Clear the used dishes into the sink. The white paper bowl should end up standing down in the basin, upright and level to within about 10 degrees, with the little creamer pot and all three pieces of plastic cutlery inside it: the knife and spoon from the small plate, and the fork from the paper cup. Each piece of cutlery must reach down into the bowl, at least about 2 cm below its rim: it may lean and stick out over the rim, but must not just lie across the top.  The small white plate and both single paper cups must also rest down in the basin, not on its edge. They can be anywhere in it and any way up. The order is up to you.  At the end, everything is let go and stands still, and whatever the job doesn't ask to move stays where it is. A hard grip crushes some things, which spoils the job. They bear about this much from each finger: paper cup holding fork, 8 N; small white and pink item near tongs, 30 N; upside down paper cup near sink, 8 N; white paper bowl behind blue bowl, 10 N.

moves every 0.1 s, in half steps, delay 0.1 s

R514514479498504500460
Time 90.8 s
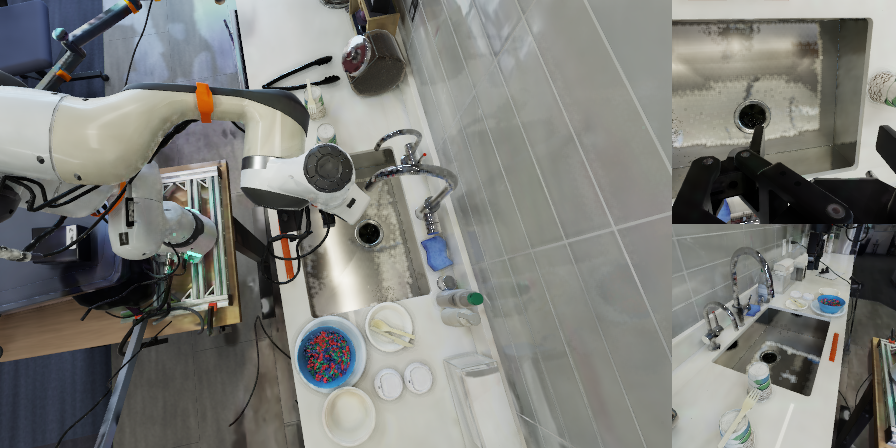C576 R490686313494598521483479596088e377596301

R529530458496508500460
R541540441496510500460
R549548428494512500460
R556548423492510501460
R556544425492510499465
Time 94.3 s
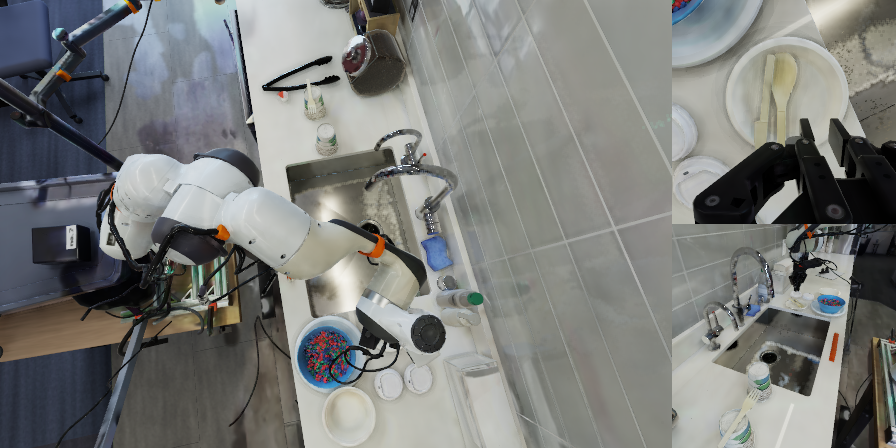C576 R542740236500600500530500596020e444630290

R524510476500506500500
R521508480502506500500
R521506482502506502500
R519506482502506502500
R517504485
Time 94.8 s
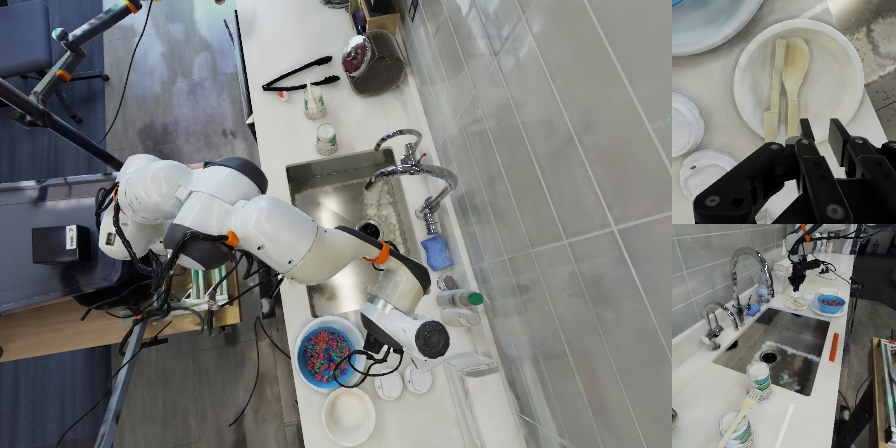C576 R544743232500600499532501595020e446634289

R513502491
R512500495
R508496497
R506496500
R506494500
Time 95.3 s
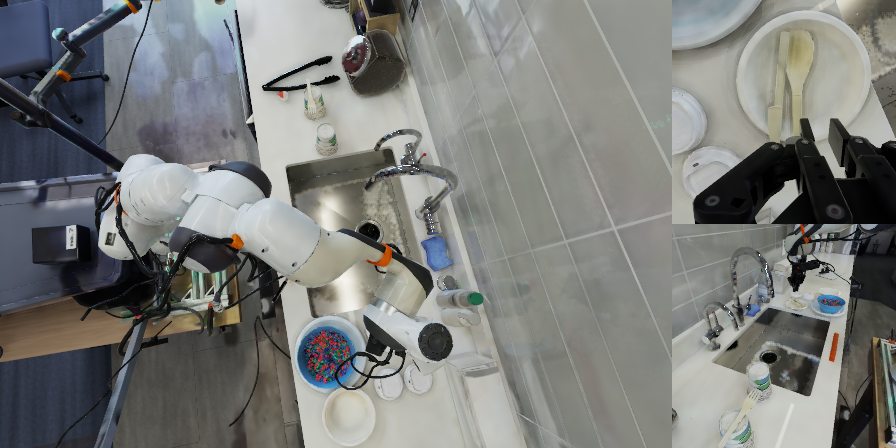C576 R545743231500600499532501595020e448636288

R504496500
R506496498
R504498498
hold
hold
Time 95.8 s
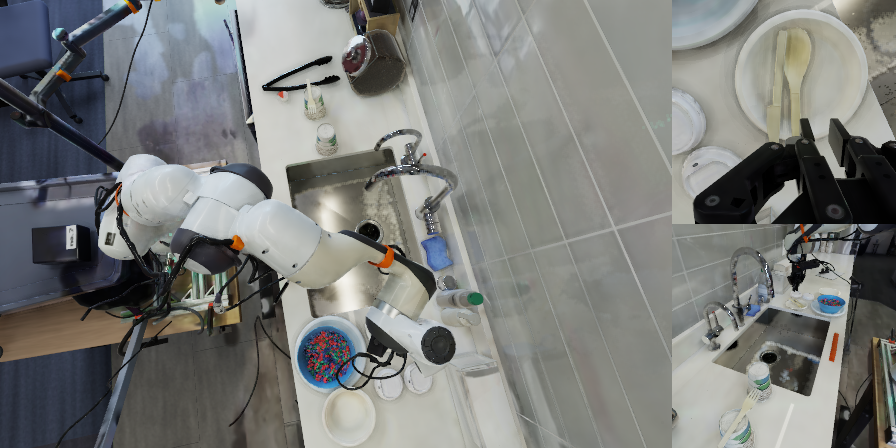C576 R546743231499600500533500594020e448636287

hold
hold
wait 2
R504528494500498500500
R511556487500494500500
R511556487500494500500
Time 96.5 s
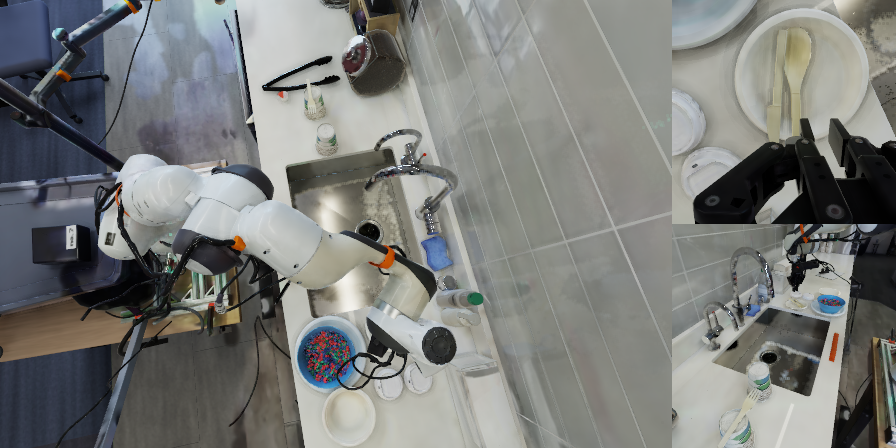C576 R546744231499600500533500594020e449638287

R517568483500492498500
R523566482500490496500
R527562482500490494500
R525544486498490494500
R523538488497492492500
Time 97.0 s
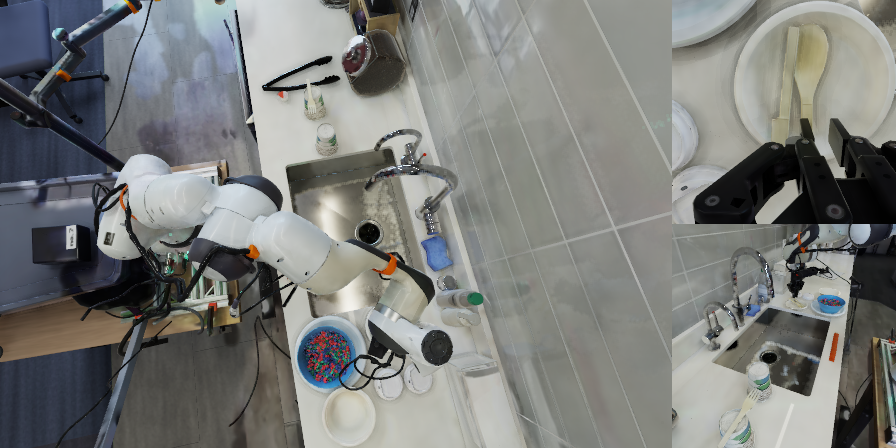C576 R546757229496600501531500595020e452646285

R521532492499494492500
R518530495499494492500
R516528495500494494500
R516526495500494494500
R516524495500494494500
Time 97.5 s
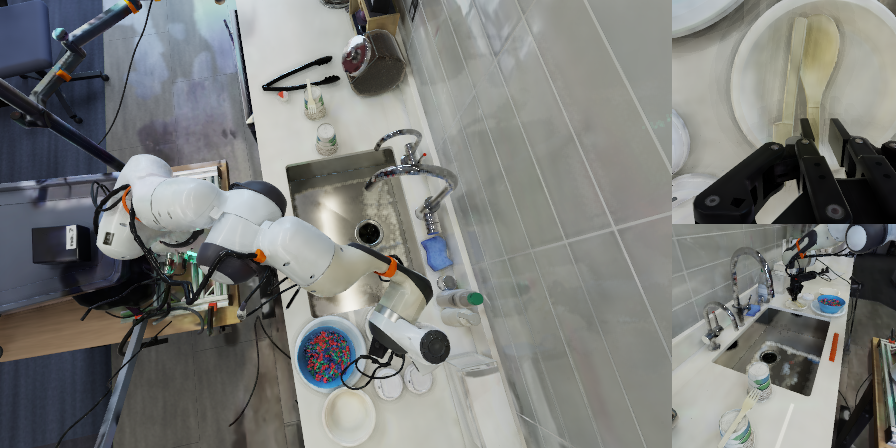C576 R547762228496600500530501595020e453650284

R516522495499494492500
R516522495499496492500
R514518495499496492500
R514512495500496494500
R514508495500496494500
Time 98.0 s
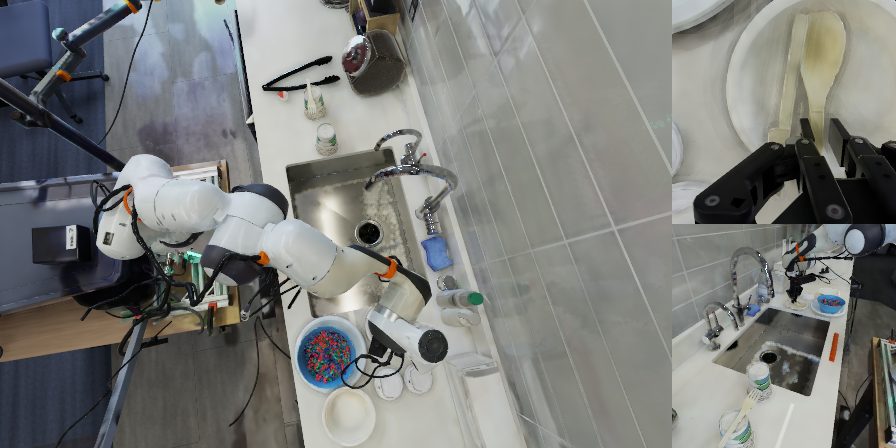C576 R547765228497600500530501595020e454652283

R514504497500496494500
R512502497500496494500
R512502497500496494500
R510502497500496494500
R506502498
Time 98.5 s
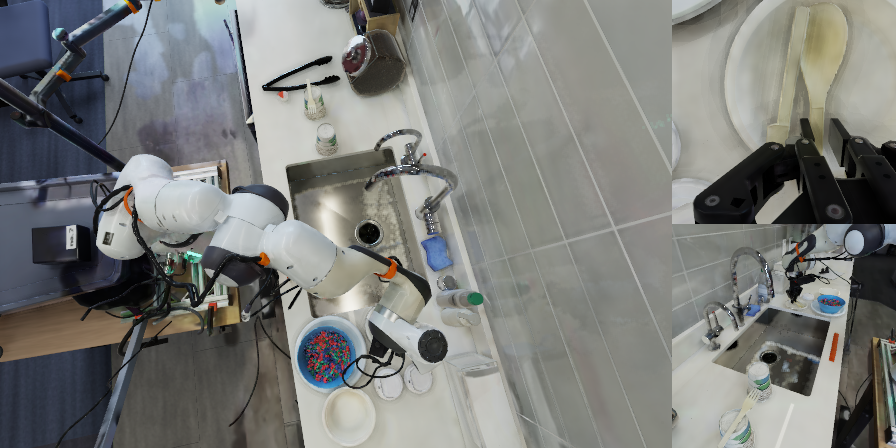C576 R549765228499600500529500596020e454652283

hold
hold
hold
hold
R496500502
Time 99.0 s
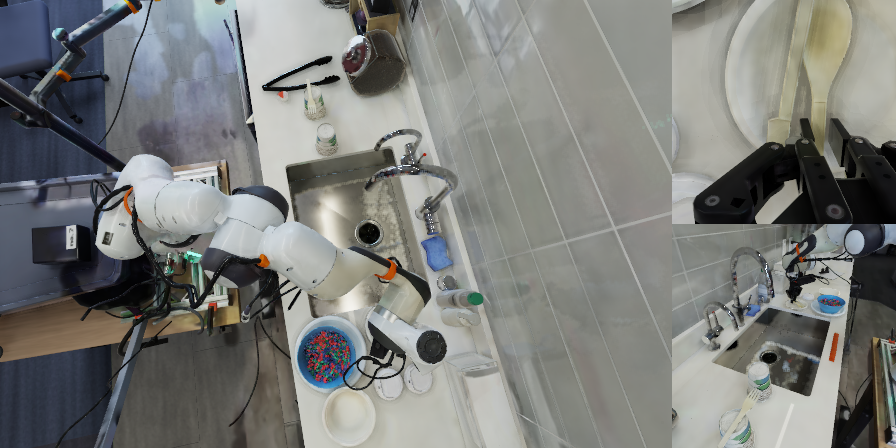C576 R549766227500600500528500596020e454652283

R496500500
R496500500
R496500500
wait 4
R498496502500500500480
R498496502500500500480
R498496502500500500484
R498496502500500500491
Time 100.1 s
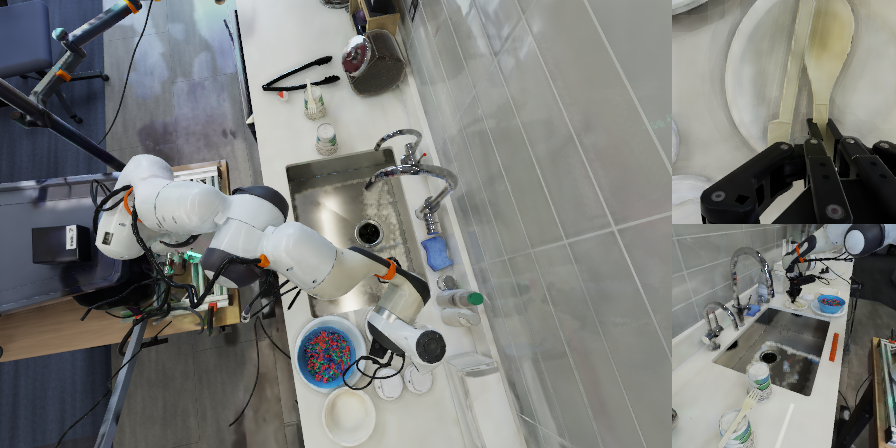C576 R549766227500600500528500596010e454652283

R498496502500500500491
R498496502500500500491
R498496502
hold
hold
hold
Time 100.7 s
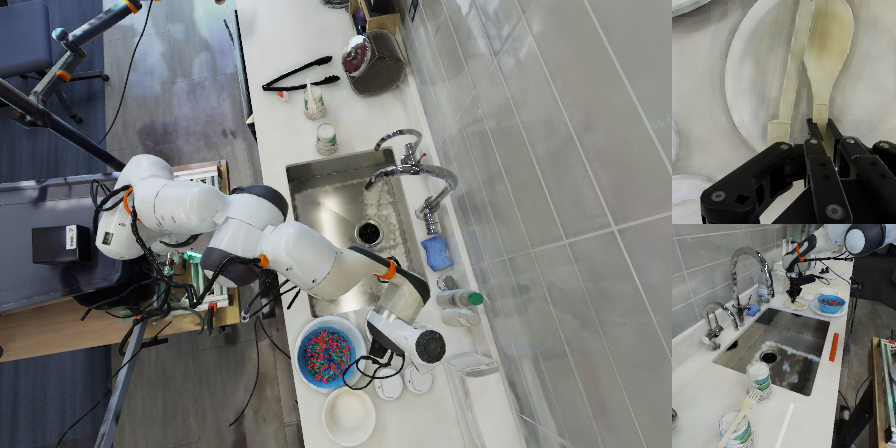C576 R549765227500600500528500596010e454652283

hold
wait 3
R502466504500498498491
R505430510500494498491
R499408492499488492491
R488400473499484490491
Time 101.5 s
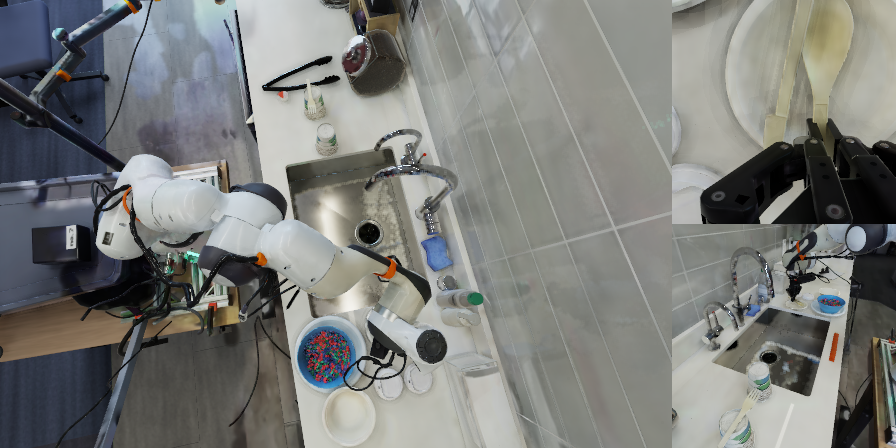C576 R551759228503600500526500597010e452648283

R472418448501482488491
R464438429501482486491
R464456423501482486491
R466468420503482486491
R470472424503480486491
